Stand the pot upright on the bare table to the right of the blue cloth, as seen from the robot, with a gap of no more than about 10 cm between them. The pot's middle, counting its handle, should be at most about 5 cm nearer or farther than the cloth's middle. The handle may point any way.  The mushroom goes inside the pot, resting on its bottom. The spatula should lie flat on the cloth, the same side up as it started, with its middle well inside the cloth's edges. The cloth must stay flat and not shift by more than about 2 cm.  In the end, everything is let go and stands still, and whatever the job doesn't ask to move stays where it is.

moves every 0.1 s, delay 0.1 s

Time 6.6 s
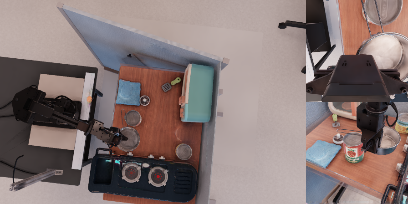C583 R465761247501600499401501516008

R477538502
R491541503
R496540504
R495537505501500503493
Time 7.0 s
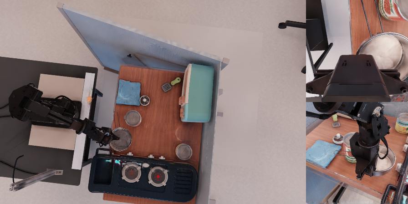C583 R460774247503600497401504515008

R497530504
R496525504502499503493
R496518504
R497513503
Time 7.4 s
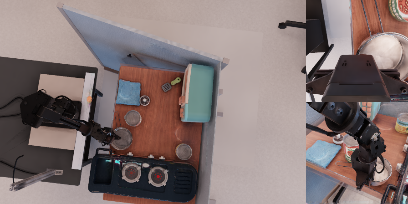C583 R460783247502600497401502515008

R497509503501500501521
R496506503501501501521
R497504503501500501516
R497504503
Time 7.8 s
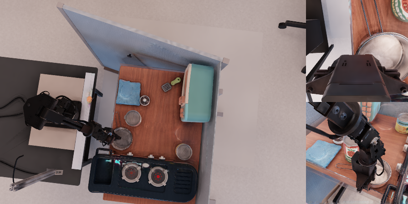C583 R460784247502600497401503515028

R497504503
R497504503
R498503502
R499502501
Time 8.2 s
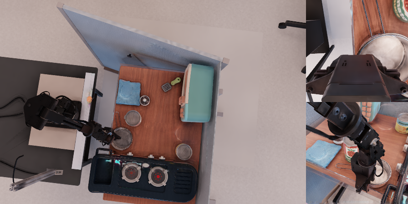C583 R459785247502600497401502515028

hold
hold
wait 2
R500490501
R500480501
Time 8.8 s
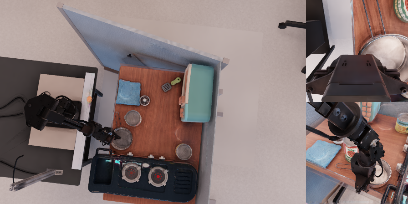C583 R459785247500600498401501515028

R503460502499501500500
R507443503499502498500
R523445515498510496500
R534455528497519497500
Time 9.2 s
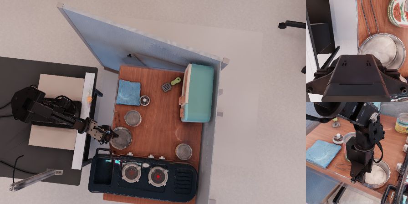C583 R460768251499600500403499525028

R542475539498526498507
R546490544498533498507
R546497547499535500508
R544500547500535502505
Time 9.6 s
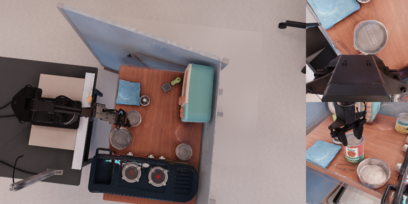C583 R478761269502600500427501569036

R542506544499530501500
R540513542499525500500
R527524529499514501500
R516531516499505500500
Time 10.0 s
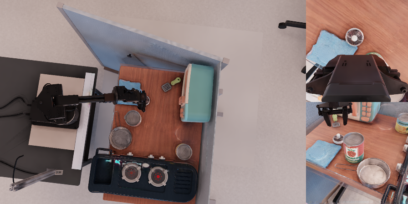C583 R492766286500600501457499590038

R508526506499503500500
R504517502
R503506501
hold
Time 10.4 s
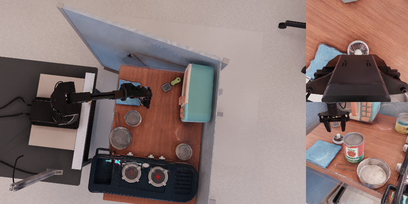C583 R494774287500600501459499591038

R502499500
hold
R501499499
hold
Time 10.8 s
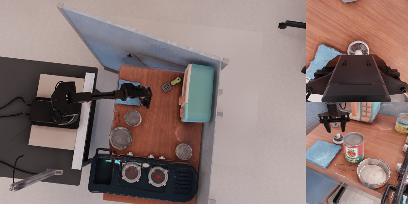C583 R494774287500600501460499592038

hold
R501506499
R500513498
R499516497
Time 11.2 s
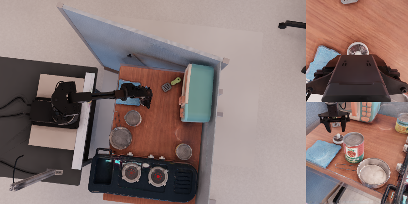C583 R496775287502600501460500592038

R498517497
R497513496
R497509497
R498505498500500501462
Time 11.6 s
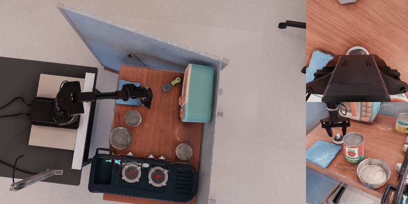C583 R496780287502600501460500592038

R497503498500501501462
R497503498500501501476
R498503498500500501489
R498502498500500501489
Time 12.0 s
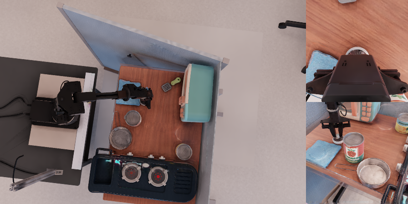C583 R496780287502600501460500592012

R498502498500500501489
R498493498
R498485499
R499469499
R501456499
R504458500501500497490
R505469500501500496490
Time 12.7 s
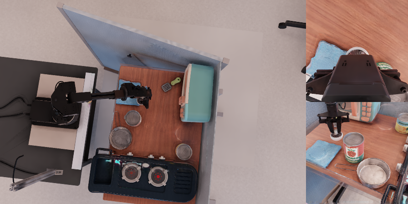C583 R494770287499600501460499592012

R502484499
R502491499
R502494499
R502494500
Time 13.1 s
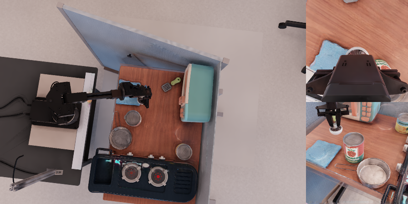C583 R494767287499600501460499592012

R502494500
R502494500
R501496500
R501497499
hold
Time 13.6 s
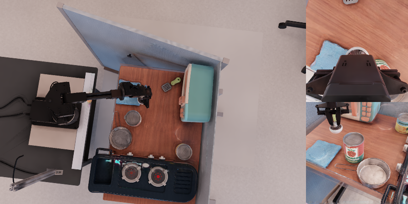C583 R494766287500600501460499592012

hold
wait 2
R497491496
R494482491
R486475477
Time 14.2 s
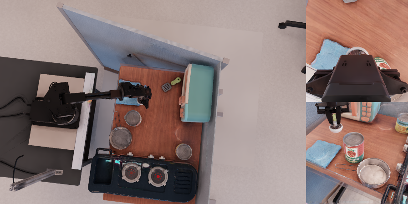C583 R493763285499600501461499592012

R479475464
R472485455
R468496452
R467500451
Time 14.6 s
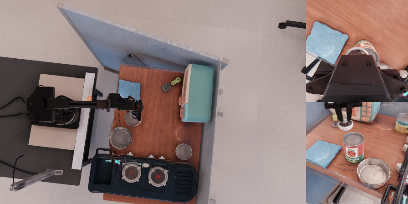C583 R484755269501600501459500591012

R468501451
R469510454
R471519457
R479533472
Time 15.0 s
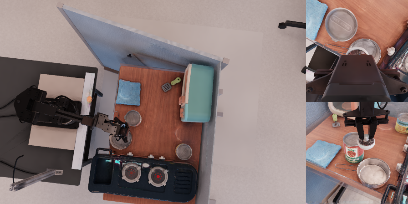C583 R472758250500600500459500591012

R488543486
R493543496
R495541501501500504490
R497533502
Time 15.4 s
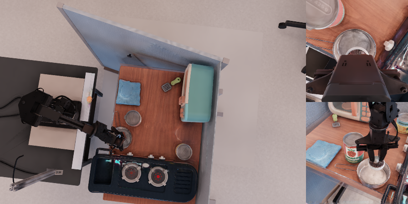C583 R470772245503600498461503592012

R496528502
R497520502
R497515503
R498509502501500501521
